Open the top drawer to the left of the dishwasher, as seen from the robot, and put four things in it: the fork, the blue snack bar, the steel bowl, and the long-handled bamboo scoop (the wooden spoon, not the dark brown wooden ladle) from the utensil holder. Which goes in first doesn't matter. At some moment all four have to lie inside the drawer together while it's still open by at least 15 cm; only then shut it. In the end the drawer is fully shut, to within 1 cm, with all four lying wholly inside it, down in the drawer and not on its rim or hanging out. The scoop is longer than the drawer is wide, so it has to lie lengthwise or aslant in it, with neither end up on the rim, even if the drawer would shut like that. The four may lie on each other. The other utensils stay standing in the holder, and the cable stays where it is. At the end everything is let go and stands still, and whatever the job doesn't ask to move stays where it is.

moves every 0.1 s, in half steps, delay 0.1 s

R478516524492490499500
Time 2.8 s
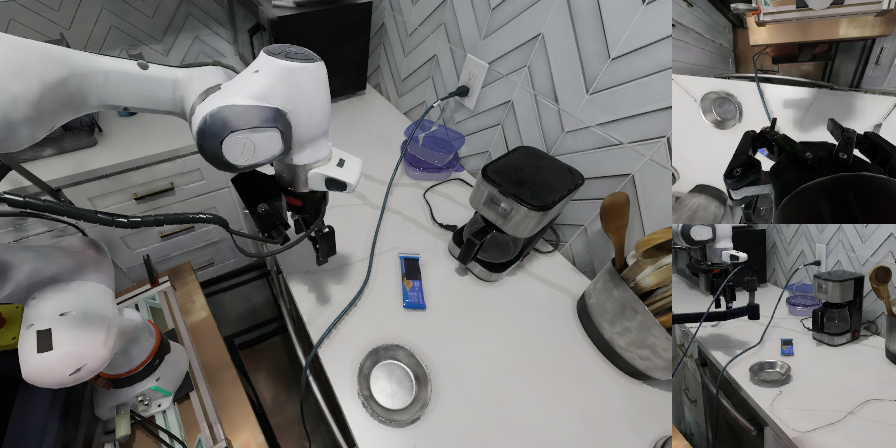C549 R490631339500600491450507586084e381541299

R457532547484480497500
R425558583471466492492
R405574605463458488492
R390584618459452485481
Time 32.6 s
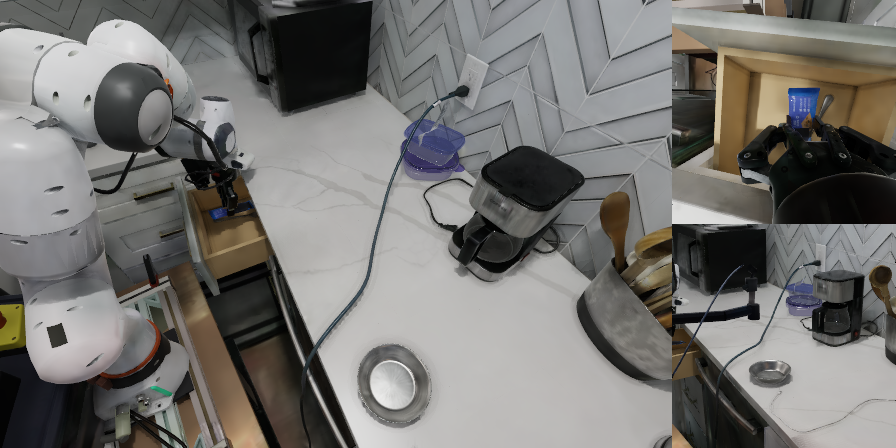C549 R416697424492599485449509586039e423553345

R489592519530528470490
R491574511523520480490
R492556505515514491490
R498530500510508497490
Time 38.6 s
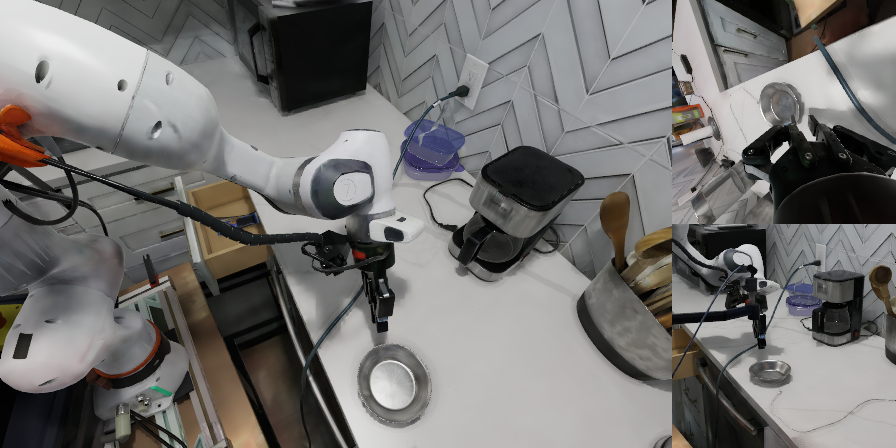C549 R523651310510582443484558580024e415541314

hold
hold
hold
hold
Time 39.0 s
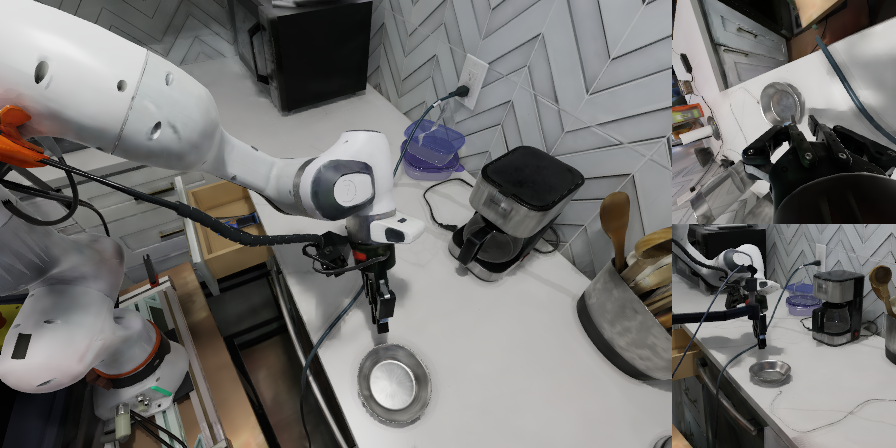C549 R523650309510582443484558580024e415541314

hold
R505526488
R510550475
R514562465
R515568461
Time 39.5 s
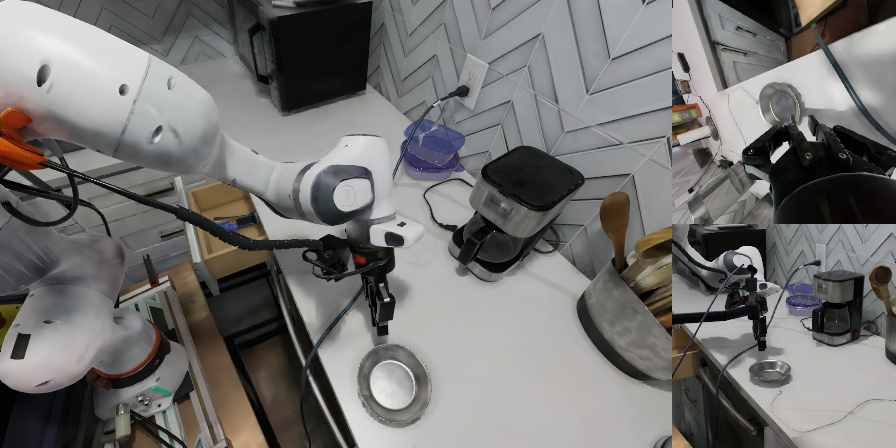C549 R523654307511582444483557581024e416541314

R516558467
R514546475
R511530485
R509518491
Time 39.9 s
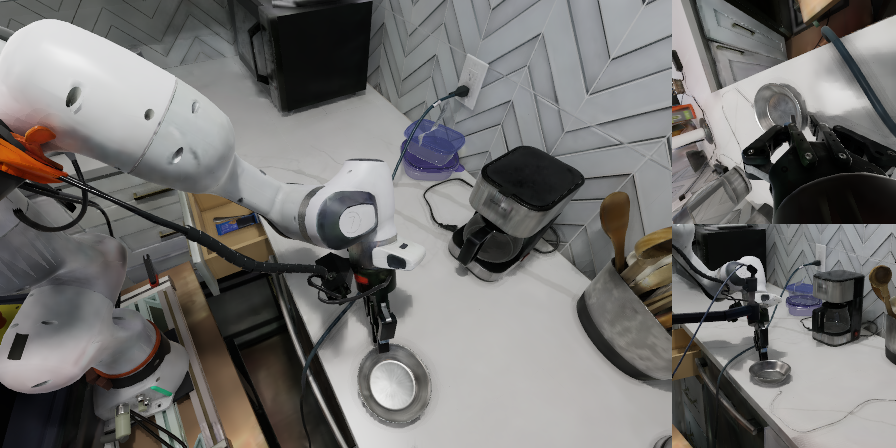C549 R524661303510583444483556581024e420542313

R510510495498504496476
R510508495498504496476
R510506495498504496480
R508508497498502498490
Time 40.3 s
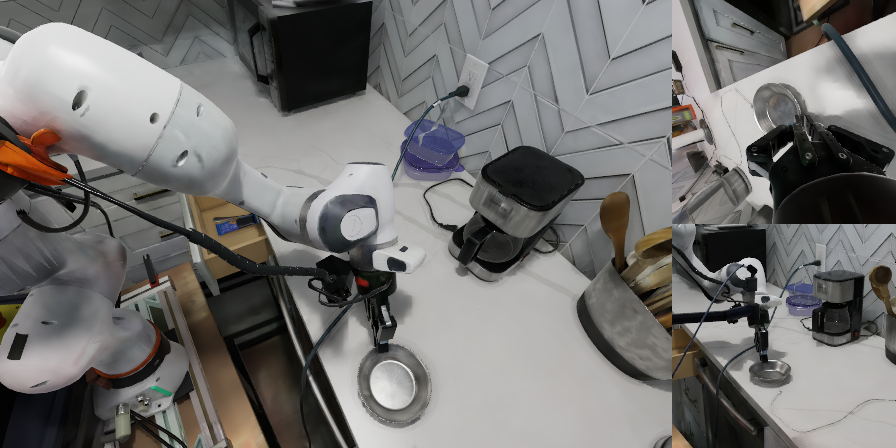C549 R524661303510582444484557580004e420542313

R506508500
R504508504
R504508504
R502508504
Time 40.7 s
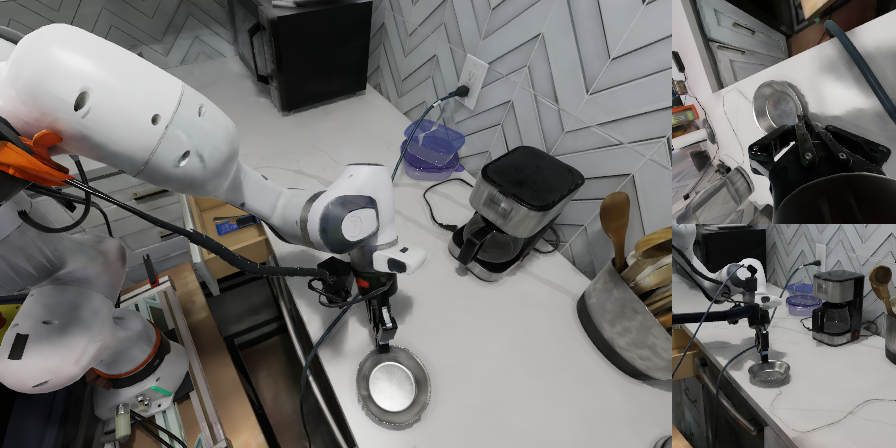C549 R525661302511582443485558580004e421542313

R502508504
R502508504
R500508504
R497500518498502502497
R492492531494502502497
R485484545492502503497
R478478554488502505497
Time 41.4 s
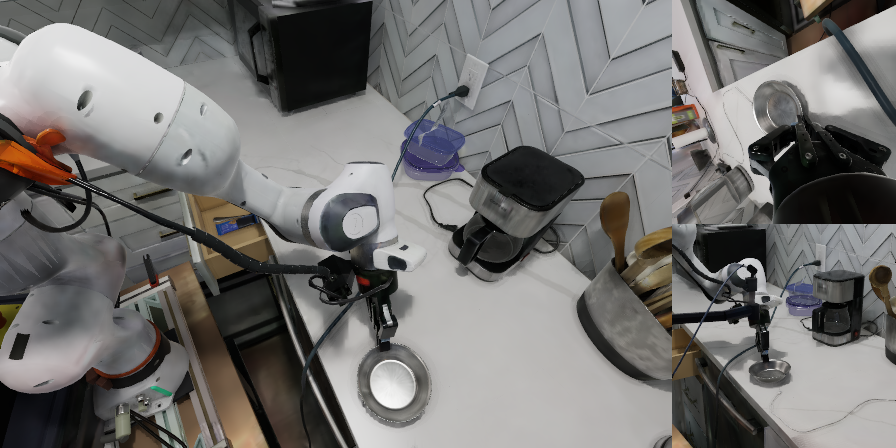C549 R525661305511581443485559580003e421542314

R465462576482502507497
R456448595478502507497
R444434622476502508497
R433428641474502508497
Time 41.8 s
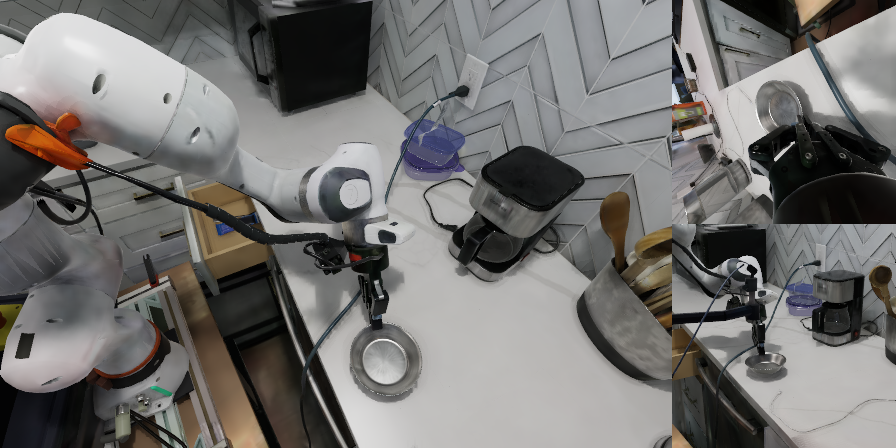C549 R521657317511576436483565574000e420542318

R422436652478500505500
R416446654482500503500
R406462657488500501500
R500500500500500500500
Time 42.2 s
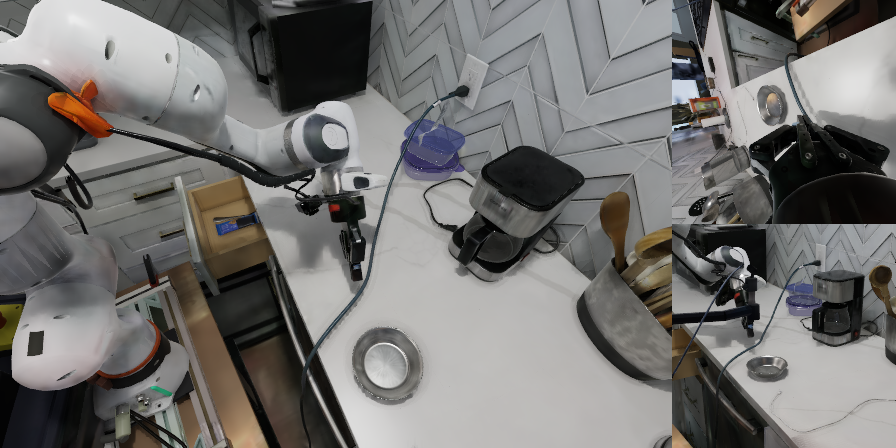C549 R510649341514569430482572567000e419543322

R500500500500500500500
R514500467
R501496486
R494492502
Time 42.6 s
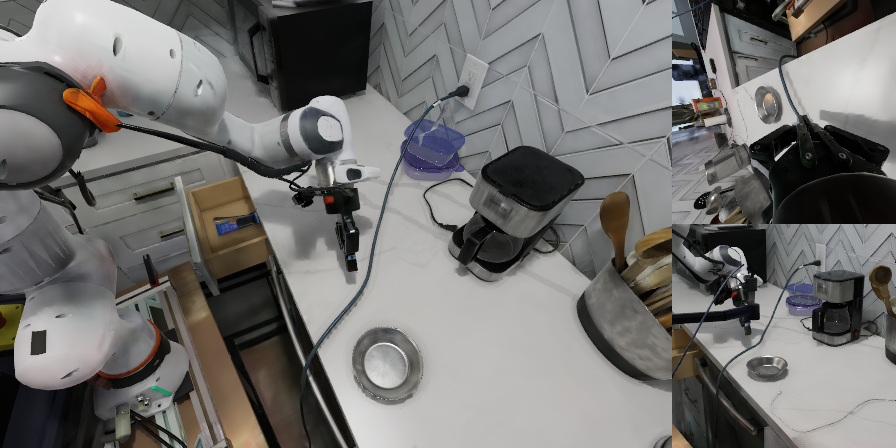C549 R511651340514570430484572568000e420543323

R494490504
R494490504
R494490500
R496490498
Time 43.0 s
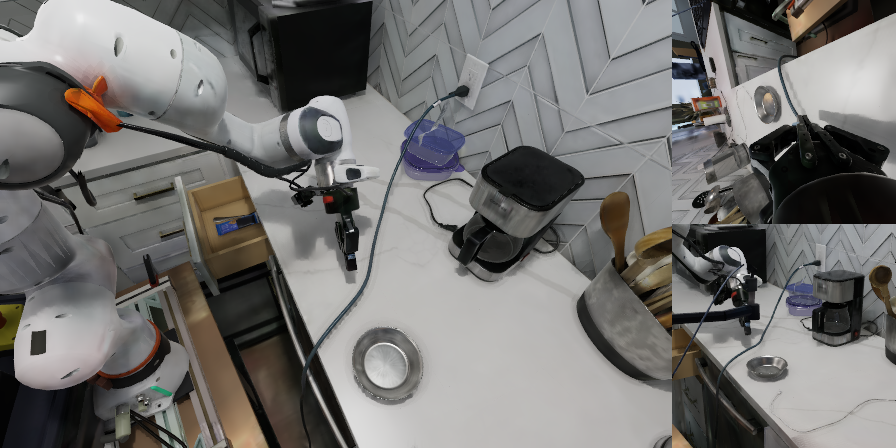C549 R511651342515570430482572567000e420543323

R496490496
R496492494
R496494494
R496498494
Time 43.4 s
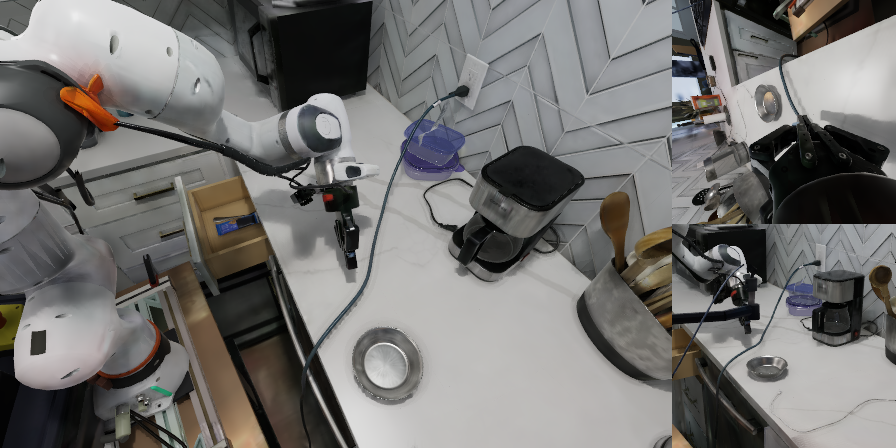C549 R511649342516570430481572567000e419543323

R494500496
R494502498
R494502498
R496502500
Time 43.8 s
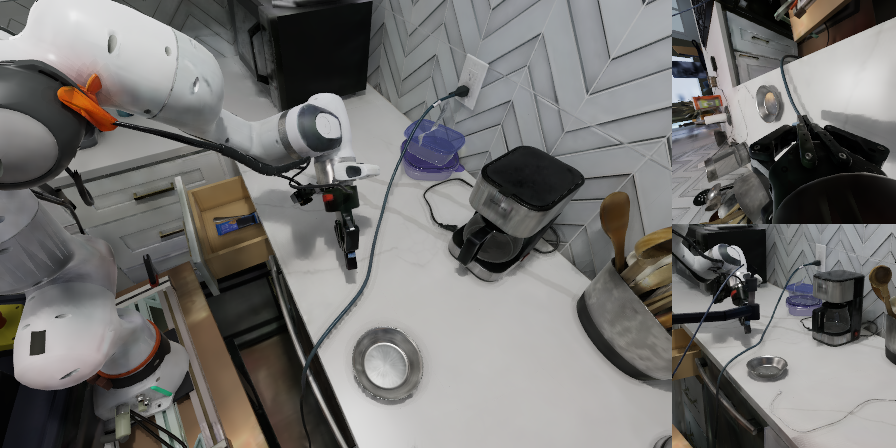C549 R511649341515569429482572567000e419543323

R496504500
hold
hold
hold
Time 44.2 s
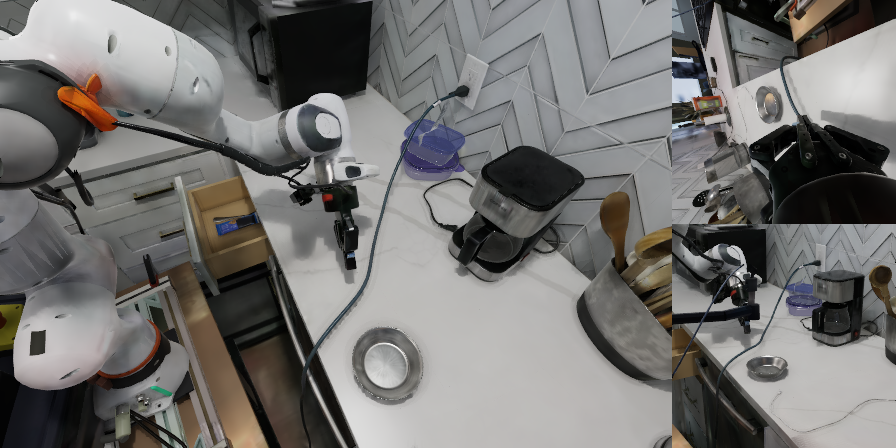C549 R510649341514569429481572567000e420543323

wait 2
R523498482496510506500
R546496465493520513500
R573502429507528512522
R596514403521534511522
R589520396532532500520
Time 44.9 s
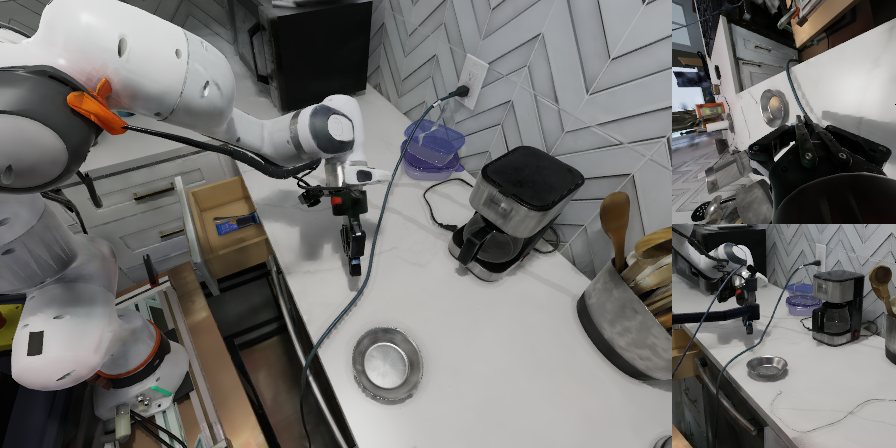C549 R515648332503570429486571569013e423544322

R578520403539524489511
R550514443531514488500
R527506478519504491500
R508502503510498493500
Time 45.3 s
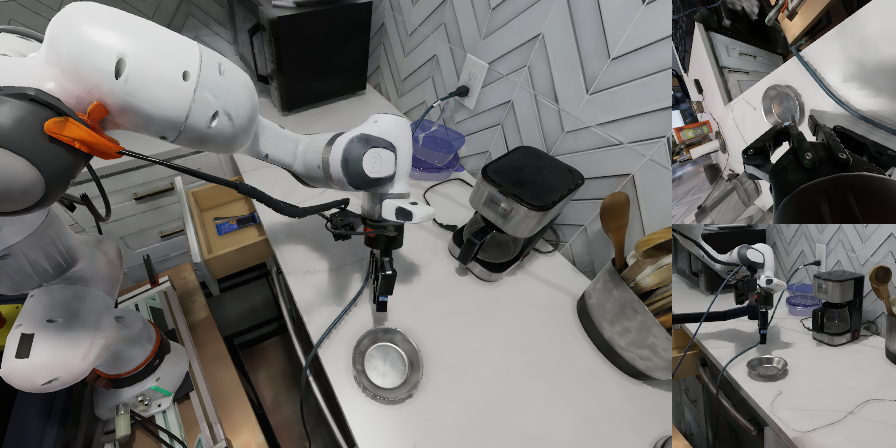C549 R524650318497580440497560580024e426544318

R503502514506496496500
R503504512504496496500
R505504510
R504502506
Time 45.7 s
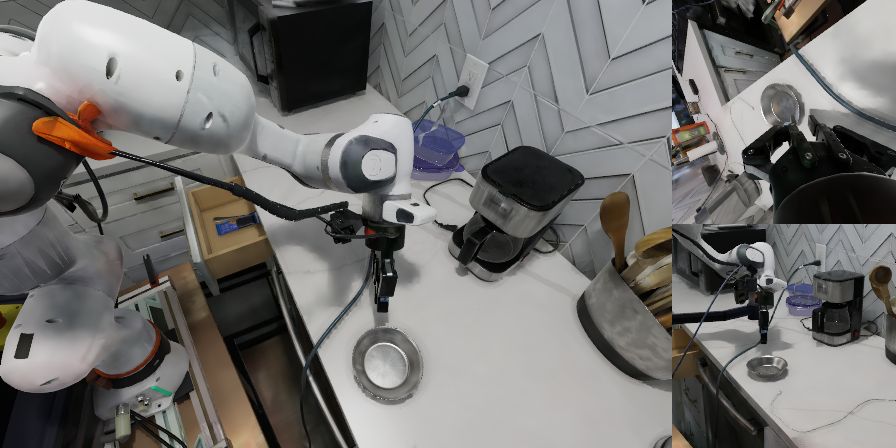C549 R524650320499581442497558581024e425544318

R502502502
hold
hold
hold
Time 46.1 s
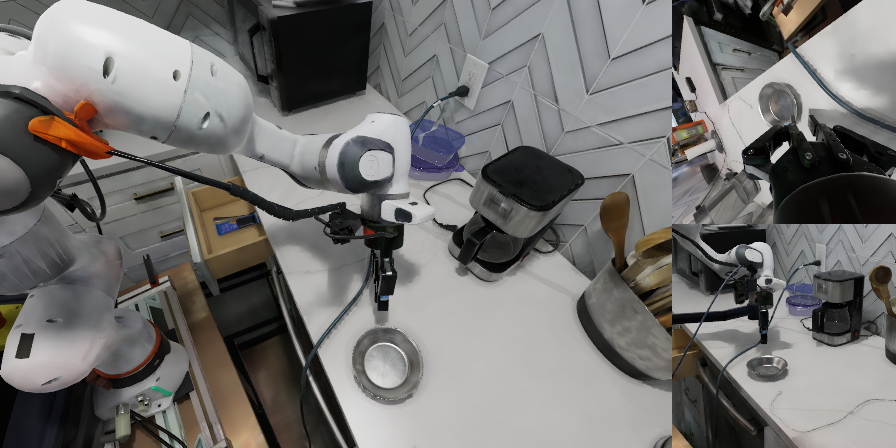C549 R524651320500582442497558582024e424544318

hold
hold
hold
R505524482500502498500
R507548461500504496500
